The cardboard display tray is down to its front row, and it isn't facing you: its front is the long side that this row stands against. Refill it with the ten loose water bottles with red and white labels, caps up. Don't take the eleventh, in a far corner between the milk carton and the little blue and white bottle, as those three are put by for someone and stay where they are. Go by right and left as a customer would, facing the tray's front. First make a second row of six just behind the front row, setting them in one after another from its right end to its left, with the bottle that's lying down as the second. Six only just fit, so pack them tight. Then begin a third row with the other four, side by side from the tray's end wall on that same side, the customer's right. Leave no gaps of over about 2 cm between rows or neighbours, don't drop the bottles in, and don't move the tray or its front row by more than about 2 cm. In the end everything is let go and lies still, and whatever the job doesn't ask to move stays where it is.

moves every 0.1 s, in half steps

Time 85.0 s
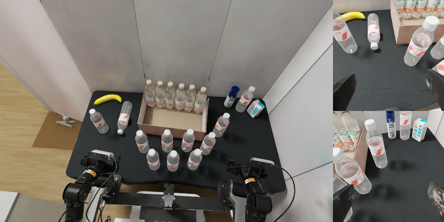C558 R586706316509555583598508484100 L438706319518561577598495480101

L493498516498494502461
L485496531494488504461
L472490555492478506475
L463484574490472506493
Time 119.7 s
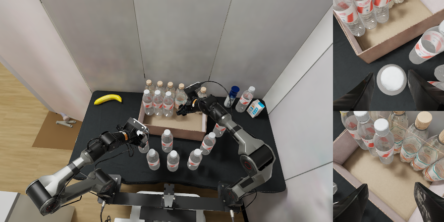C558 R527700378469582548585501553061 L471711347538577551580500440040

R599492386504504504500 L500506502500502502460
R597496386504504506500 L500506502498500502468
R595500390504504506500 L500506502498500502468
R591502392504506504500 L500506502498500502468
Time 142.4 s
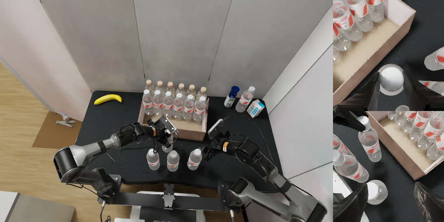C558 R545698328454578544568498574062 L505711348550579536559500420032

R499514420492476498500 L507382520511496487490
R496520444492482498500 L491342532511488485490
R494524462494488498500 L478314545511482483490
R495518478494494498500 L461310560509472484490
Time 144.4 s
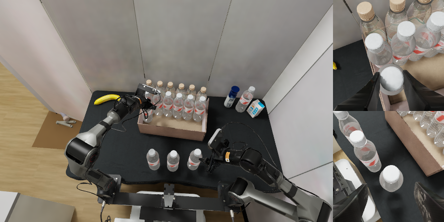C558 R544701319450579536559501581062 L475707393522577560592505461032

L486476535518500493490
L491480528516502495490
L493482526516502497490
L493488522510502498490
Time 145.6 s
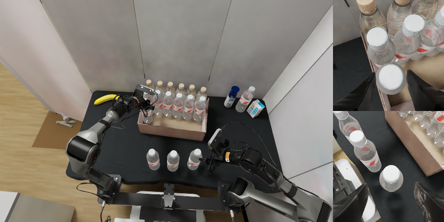C558 R544701319450579536559501581062 L474711394525578558592501460044

L494506504
L494506502
L492506502
L492506504
L494506504
L494506502
L492506504
L492504504
L494504502
L494506502
L494506502
L492506504
L492506504
L494506502
L494506502
R490510506 L492486498
R482522511 L488468493
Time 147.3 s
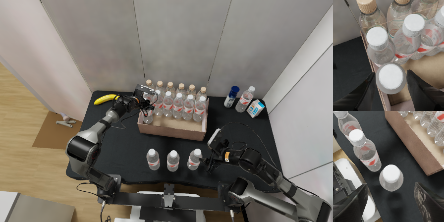C558 R544702319451579535559501581062 L473711394524578558592501460044

R473534519502500502500 L489450468498502502500
R467536525506498504500 L492436446498504502500
R467530523506498504500 L500452408498514504518
R469526521506498504500 L511472375496522504518
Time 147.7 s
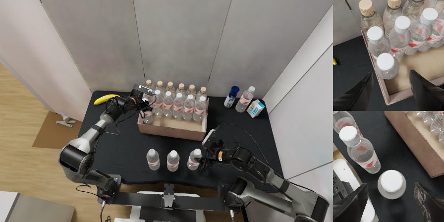C558 R540709321451580535559502580062 L473701384526578557590502456056

R475516517506498504500 L514492351496530506510
R481510515506498504500 L513502343494534506500
R488502511506498504460 L513502341496536504500
R492496508506498504460 L511502341496538504500
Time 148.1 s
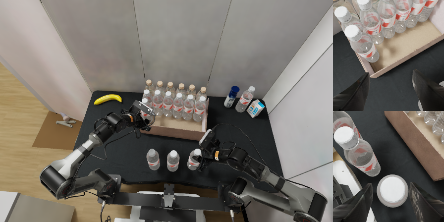C558 R538712323450579535559502580041 L476699358536578551579503439061

R494494506504498504460 L509506343496540502500
R494494504504498502469 L505508350496540504500
R494494504506498502469 L502510366496540504500
R494494504506498502469 L501508382496536502500
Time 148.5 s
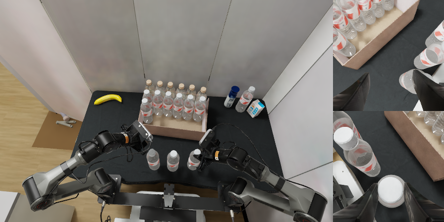C558 R538712323450579535560502580033 L479699333548578540562502421061

R488470511510498508490 L498510404496532502500
R483446515515500513490 L498512418496528502500
R479408525515500515490 L502520444496520502500
R475374533515502515490 L505524466496514502500
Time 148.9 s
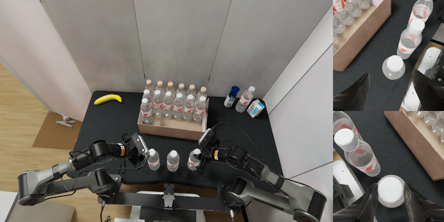C558 R537709324452580535560502580033 L479700320555578530548500412061

R459348562515506517490 L501518486498506504500
R446338586517508517490 L502510496
R437344607517510517490 L502504500
R435350613517510515490 L500504502
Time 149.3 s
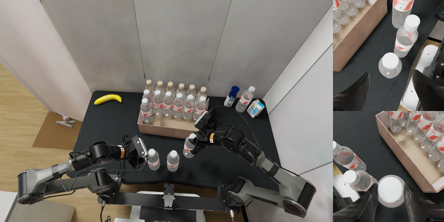C558 R530691336453579538564502576033 L480701319556578528546500411061

R435360619515512515490 L500504504
R435366619515512515490 L500504504
R435380627519512515490 L500504504
R436390631523512515490 L500504504
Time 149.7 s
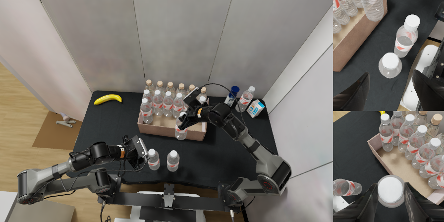C558 R519678356455579541569502572033 L480701319556578528546500411061

R434420635527510513490 L500504502
R432442637529510513490 L500504502
R425482617525510513490 L500504502
R416508600521508517490 L498504502
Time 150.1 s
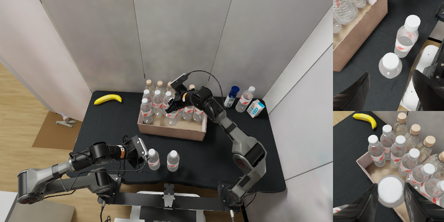C558 R507683376459579545573499568033 L480701319556578529546500411061

R415518576519506523490 L500504502
R417514560521502527490 L500504502
R424498549523500527490 L500504502
R432486547525500527490 L500504502
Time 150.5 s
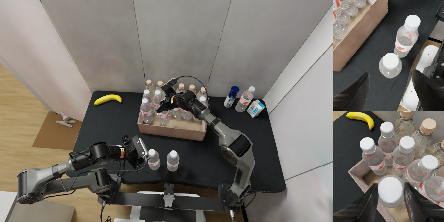C558 R497700385458578546575502566033 L480701319556578529546500411061

R444466548525500525490 L500504502
R452452550525500523490
R454436546525498521490
R454422544525498521490
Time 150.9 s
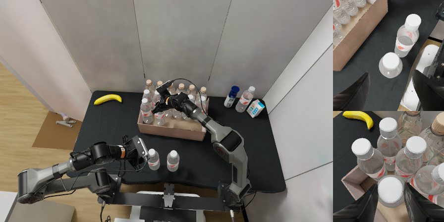C558 R491709390457578546575503566033 L480701319555578529546500411061

R456416540525500523490
R459416532525500523490
R467420523525500521490
R471424517523498521490
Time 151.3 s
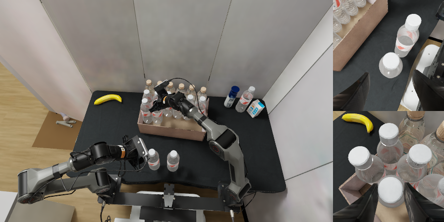C558 R488711393456577547575503566033 L480701319555578529546500411061

R475436513521498517490
R478448511517498513490
R480462509512498507490
R482476507508498502490
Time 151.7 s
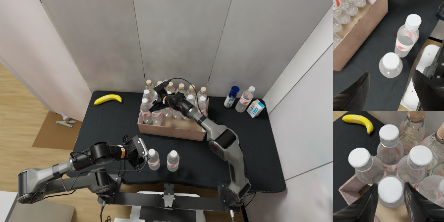C558 R487711393456577547575503566033 L480701319555578529546500411061

R486488505504498498490
R490498500500498494490
R492498498500498496514
R492496498502498498514
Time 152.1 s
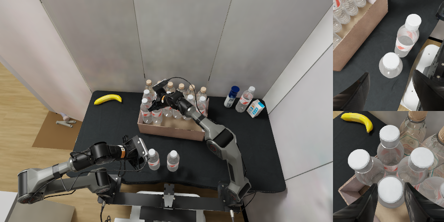C558 R487712394458578546575502566039 L480701319555578529546500411061

R492496498502498498511
R494490498
R494482498
R494480498506498502500
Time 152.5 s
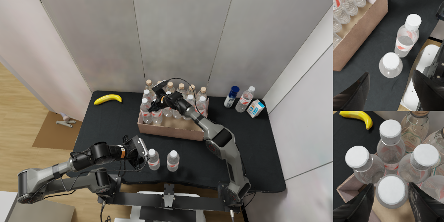C558 R487713394459579545575502566045 L480701319555578529546500411061

R494480500506498502500
R496480500506498502500
R496480500506498502500
R496480500506498502500
R496480500506498502500
R496480500506498502500
R496482500
R496482500
R496484500
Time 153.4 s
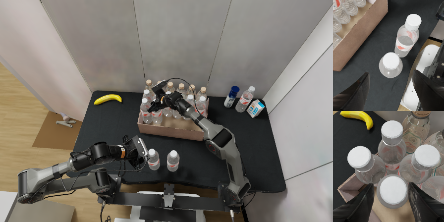C558 R486713393459579545575502566045 L480701319555578529546500411061

R498484502
R498486502
R498486502
R498486502
R498486502
R498486502
R498488502
R498492502
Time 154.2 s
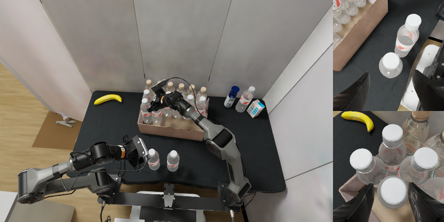C558 R486712394458578546575501566045 L480701319555578529546500411061

R498496500
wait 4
R504478498 L508512506
R508460492 L516524509
R529442475498498500500 L525534513
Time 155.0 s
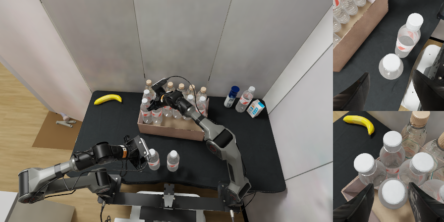C558 R486707393457577547575501566045 L481704320555579529546500411061

R546434460494496498500 L531540517502500498500
R577450433490492496518 L531536515
R598472410484490495518 L527530515
R609492393484490495509 L521522511
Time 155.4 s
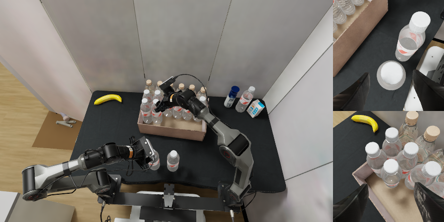C558 R498696382455578544572503569061 L486710322555578529546500411061

R609498383486488497500 L514516509
R598500372492488498500 L508508506500500498460
R586498368496488500500 L504502502500500498460
R570500363500486500500 L502500500500502500460
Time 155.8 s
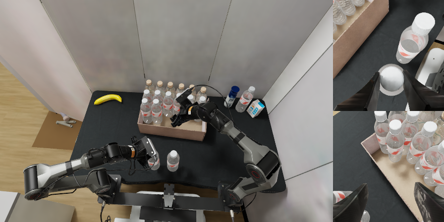C558 R515694361454580538568504573062 L487712323555578529547500412032

R558504357502484502500 L500500498500502500469
R540512354504480500500 L500500500500502500469
R530516355504480500500 L500500500500500500469
R514516369502478498500 L508476504504500494490
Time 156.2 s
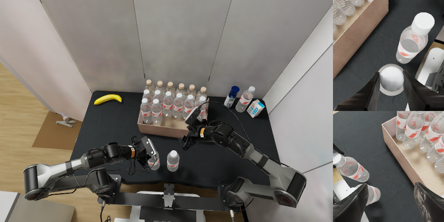C558 R522693336448578535558502581062 L487712323555578529546500411032

R505516384502478498500 L516452505505500488490
R498518404500478496500 L519418515507498486490
R496520418498480494500 L521386523507496486490
R493526442496486492500 L531360557509486484490
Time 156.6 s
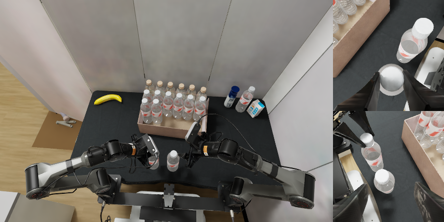C558 R520693320442576530547501588062 L488706325553580529548500413032

R492530460496490492500 L542346586511476481490
R497528480496496492500 L545350608511470483490
R502522492498500492500 L545356616509466484490
R502516498498500494500 L541364624509466486490
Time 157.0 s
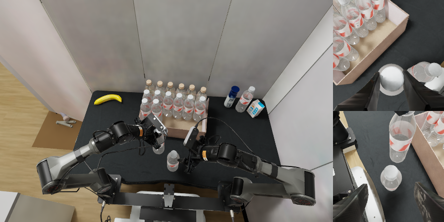C558 R519695316443577527544501590062 L495689341548579539563500422032

R502514500 L540368626509464486490
R502516500 L540380632513464483490
R502516498 L538388636515464483490
R502514498 L540420638519462483490
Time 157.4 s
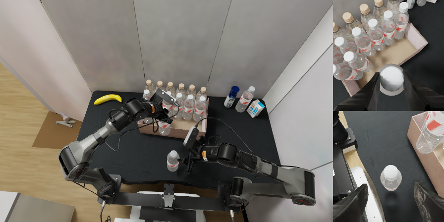C558 R519695316443577528544501590062 L502678363539578549577501437032

R502516498 L542446638521460483490
R502516498 L541498612515462485490
R502516498 L542532588511464485490
R502516498 L537544560511472487490
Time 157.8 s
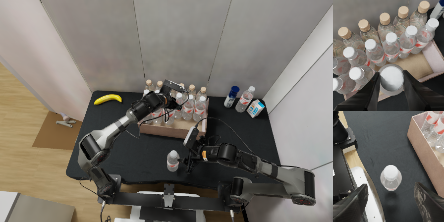C558 R519695316443577528544501590062 L507689381526578557590503456032

R502516498 L532544543514478489490
R500512498 L524526537518488489490
R500510498 L518510539518494489490
R500508500 L506486544519500487490
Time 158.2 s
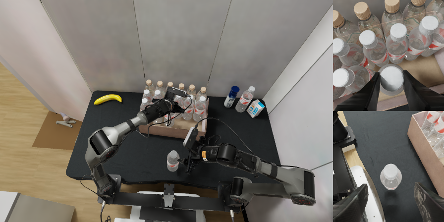C558 R519696316443578527544501590062 L509704385518578559593505464032

R500508500 L496470546517502487490
R500508500 L486460545517504487490
R500508500 L480456541518504489490
R500508500 L485458531516504489490
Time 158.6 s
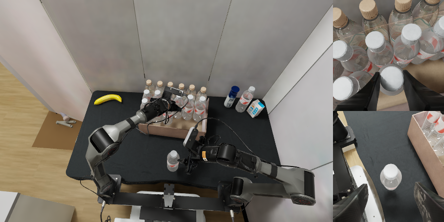C558 R519696316443578527544500590062 L506709391518577560594505465032

R500506500 L491458522516504489490
R500506500 L497460516516506489490
R500506500 L499462514514504491490
R500506500 L496472510510502494490
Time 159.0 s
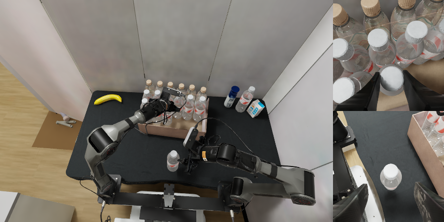C558 R519696316443578527544500590062 L505711391520577561593503465032

R500506500 L496484508504502496490
R502506500 L494498506498502498490
R502504500 L492510502494500498490
L494508502494500498514
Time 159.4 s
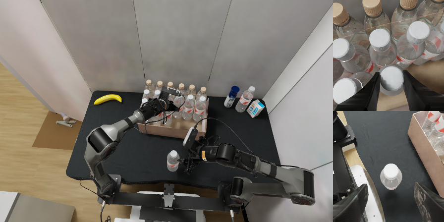C558 R519696316444578527544501590062 L504711392521577560593502465032

L494506500496500500514
L496506500498500502511
hold
L496498500
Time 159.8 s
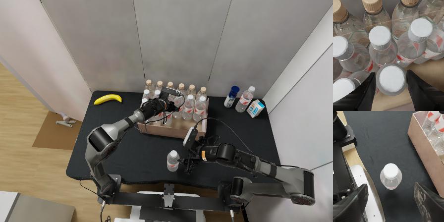C558 R519697316444578527544501590062 L504712392521578559593501465044

L496496500
L496496500
L496496500
L496496500
L496496500
L498496500
L498496500
L498496500
L498496500
L498496500
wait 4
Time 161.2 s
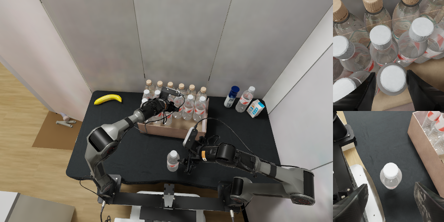C558 R520697316444579527544501590062 L503712392521578559593502465044

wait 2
R492510504 L498478494
R482522507 L496460490
R471536513 L479442477
R461542518 L465436468498500496500
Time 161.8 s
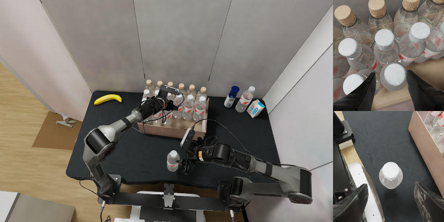C558 R518702317446580526544501590062 L501706390521578559594502465044

R457540518502500506500 L430448451498500496518
R457538518504500506500 L399468440498498498518
R463530516504500506500 L379488429498498498510
R467524515504502506500 L375494425500496498500
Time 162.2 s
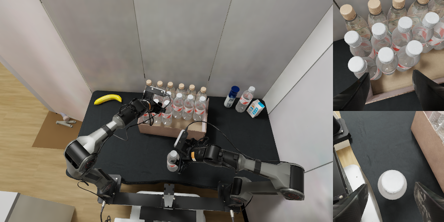C558 R512710319446580526544500590062 L484699380520578559594501466061

R475514513502502506500 L377492425504496496500
R480508511502500506500 L381488425506494494500
R486500509502500506460 L385488429508494496500
R490496506502500506460 L391488431508492496500
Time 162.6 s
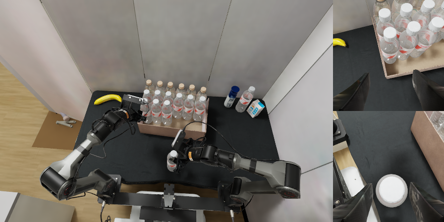C558 R510712321446580526544500590040 L462695368520575563596500470061

R492494502502500504460 L403494436506490498500
R492494502502500504469 L413500440504490498500
R492494502502500504470 L428504447504490500500
R492494500502500504470 L440506455504490500500
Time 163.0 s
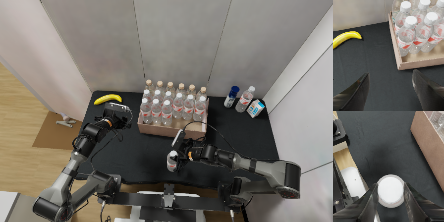C558 R510712321446580527545500590032 L447693359516571568597501477061

R484468505505500512490 L456506466502492500500
R478444507507498518490 L467508473500494500500
R481406517509502520490 L483508485
R483368525509504520490 L496510492
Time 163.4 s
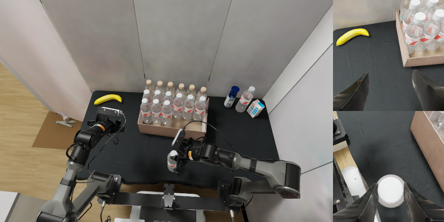C558 R510710321447581526545501589032 L442692355513570570598501480061

R493342560511514522490 L502510496
R502330590513520523490 L504510498
R513338614513526521490 L504512498
R521348621513530517490 L504510498
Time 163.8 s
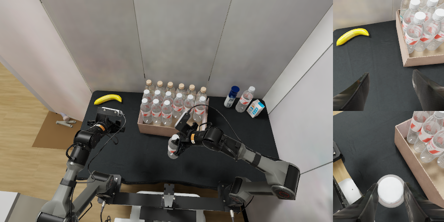C558 R512691335448579534556501583032 L441692355513570570598502480061

R527358625511530516490 L504510498
R530364629511532516490 L504510498
R532380637517530515490 L502510498
R532394641523530515490 L502510498
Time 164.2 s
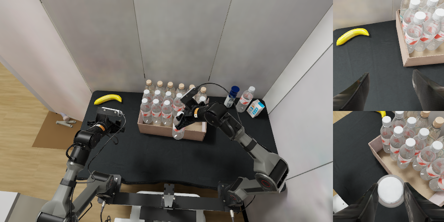C558 R518678357456579543570501571032 L441692354513570570598502480061

R530438641525530515490 L502510498
R528476637525528513490 L504510500
R515518607523524515490 L504510500
R504544584521520519490 L504510498
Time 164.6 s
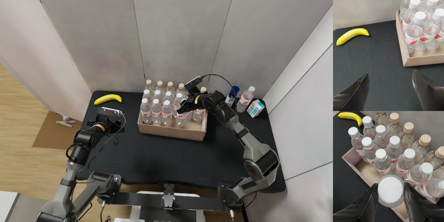C558 R523686376463578550580499560032 L441692354513570570598502480061

R493544560521514521490 L504510498
R484534551521512525490 L504510498
R476504553523508525490 L504510500
R471478561525506523490 L504510500
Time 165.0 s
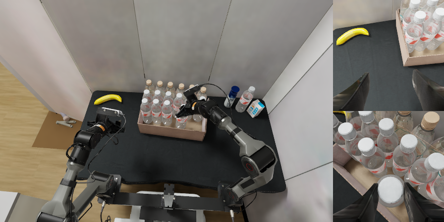C558 R523704381465578551583502555032 L441693354513570570598502480061

R463454562527504521490 L502506500
R458444558527502521490 L502506500
R456436550525502519490 L502506500
R456432544525502519490 L504506500
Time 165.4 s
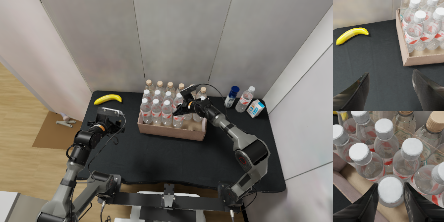C558 R520710387464578551584503554032 L441693354513571570598501480061

R462434536525502519490 L504506500
R465436530527500519490 L504506500
R473442523523500515490 L502506500
R475452519519500513490 L502504500
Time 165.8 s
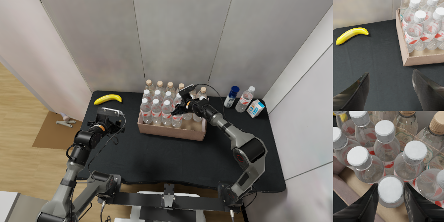C558 R518711388464577552584502554032 L441693354513571570598501480061

R479464515512500509490 L502504500
R481478513508500504490 L504506500
R482488509504500500490 L504506500
R486498505500500498490 L504504500
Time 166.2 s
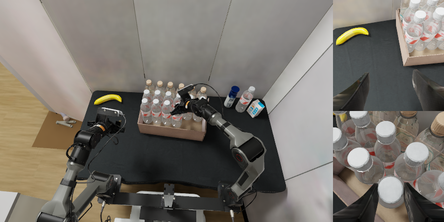C558 R517711388465578552584501554032 L441693354513571570598501480061

R488496505500500500515 L502506500
R490494504500500500515 L502504500
R492494502502500500512 L502504500
R492490500 L504504500
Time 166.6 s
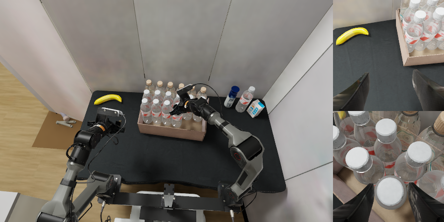C558 R517713389466579551584501554045 L441693354513571570598501480061

R492486500 L504506500
R494486502 L502506500
R494486502 L502504500
R498470498 L502504500
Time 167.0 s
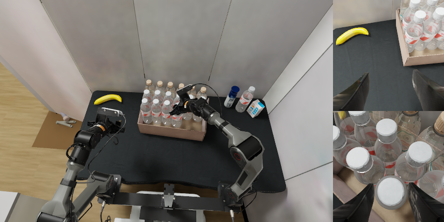C558 R517713389466579551584501554045 L441693354513571570598501480061

R500454494 L504506500
R505430486 L504506500
R511408477506500504500 L504504500
R518404463512500507518 L502504500
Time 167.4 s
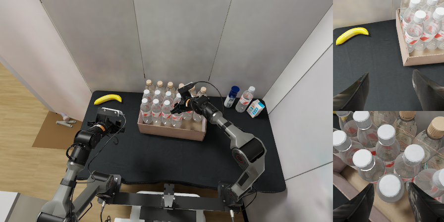C558 R518705386466579551584501554049 L441693354513571570598501480061

R526410453517500511518 L502504500
R526426451517500511509 L502504500
R524438457516500509500 L502504500
R515448469516500509500 L502506500
